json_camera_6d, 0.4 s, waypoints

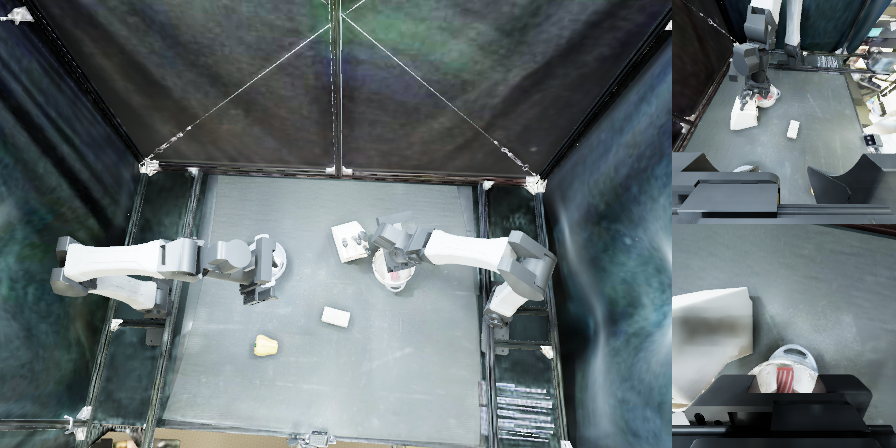R 159 121 1363, -18 7 98, 96 -20 19, 21. L -147 135 1137, 76 22 61, 3 93 -37, 74. Camera 1341, -1 -38 -93
{"right": {"position": [0.159, 0.121, 1.363], "rotation": [-0.211, -0.977, 0.034, 0.961, -0.201, 0.188], "gripper": 0.021}, "left": {"position": [-0.147, 0.135, 1.137], "rotation": [0.650, -0.297, -0.700, 0.025, 0.929, -0.370], "gripper": 0.074}}

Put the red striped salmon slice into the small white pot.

{"right": {"position": [0.160, 0.121, 1.363], "rotation": [-0.219, -0.975, 0.033, 0.959, -0.210, 0.189], "gripper": 0.036}, "left": {"position": [-0.147, 0.135, 1.137], "rotation": [0.651, -0.296, -0.699, 0.025, 0.929, -0.370], "gripper": 0.074}}
